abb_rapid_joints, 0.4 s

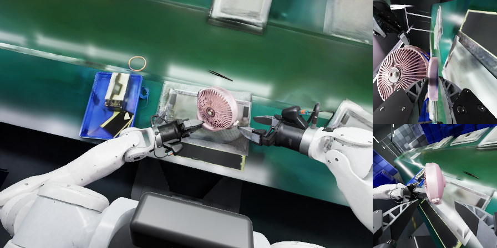R joints -113 -11 105 -127 87 41 21, 338 -130 235, 30 78 -55, 69 -58 -44, 80. L joints 100 -39 -57 -114 57 -16 6, 348 22 123, 55 -82 -17, -16 9 -98, 20. Camera 97 13 808, 33 8 -94, 24 -97 0
T_ROB_R: MoveAbsJ [-113.3,-11.5,104.9,-127.1,87.2,41.2,20.7], vmax, fine, tool0;
T_ROB_R: g_MoveTo 79.6;
T_ROB_L: MoveAbsJ [100.2,-39.5,-57.1,-114.1,56.9,-15.5,5.8], vmax, fine, tool0;
T_ROB_L: g_MoveTo 20.0;

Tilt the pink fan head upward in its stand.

T_ROB_R: MoveAbsJ [-109.2,-4.6,98.7,-126.3,90.8,36.3,19.9], vmax, fine, tool0;
T_ROB_L: MoveAbsJ [98.0,-40.9,-55.9,-112.6,58.4,-17.2,5.6], vmax, fine, tool0;
T_ROB_L: g_MoveTo 0.0;
